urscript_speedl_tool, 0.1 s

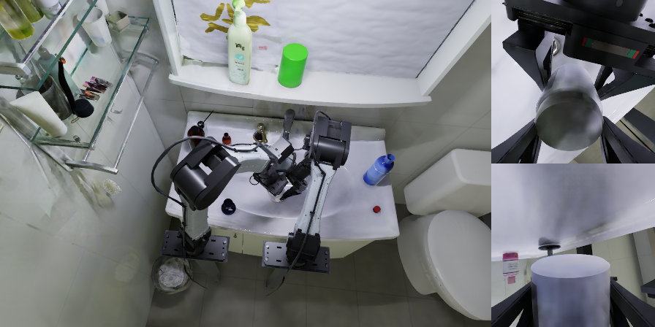R 137 957 404, -71 54 -46, 48 -10 -87, 61. L 114 900 397, 26 96 4, 68 -15 -72, 55. Camera 1031, 1 88 48, 100 -2 0

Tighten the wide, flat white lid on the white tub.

speedl(in_tool([-0.003, 0.004, 0.005, -0.02, 0.04, -0.03]), a=5) # right
rq_move(202) # right
speedl(in_tool([-0.007, 0.004, 0.001, 0.01, -0.04, 0.09]), a=5) # left
rq_move(128) # left
